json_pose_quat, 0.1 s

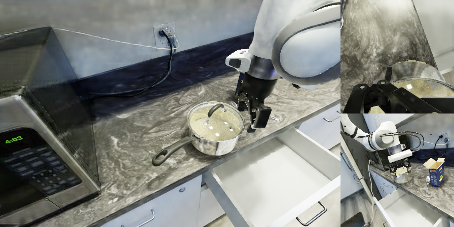R 556 114 90, 1 2 -100, -90 44 0, 88. Camera 323 458 466, 69 -29 -67, -45 -89 -8
{"arm": {"position": [0.556, 0.114, 0.090], "rotation": [0.010, -0.531, 0.848, 0.006], "gripper": 0.088}}

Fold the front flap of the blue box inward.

{"arm": {"position": [0.569, 0.124, 0.080], "rotation": [0.001, -0.530, 0.848, 0.001]}}
